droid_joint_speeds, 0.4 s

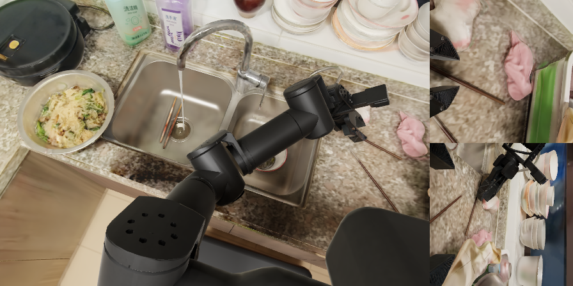R joints 101 -83 -23 -138 -30 -35 -52, 286 -257 151, 93 20 -31, 21 -98 0, 108. L joints -42 1 -44 -69 -8 41 -50, 534 -143 34, 18 -70 -69, -97 -25 0, 39. Camera 61 159 800, 35 13 -93, 33 -94 0

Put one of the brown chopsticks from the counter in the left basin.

[0.00, 0.00, 0.00, 0.00, 0.00, 0.00, 0.00, 0.00, -0.05, 0.04, -0.14, 0.15, 0.22, -0.13, 0.16, 0.69]
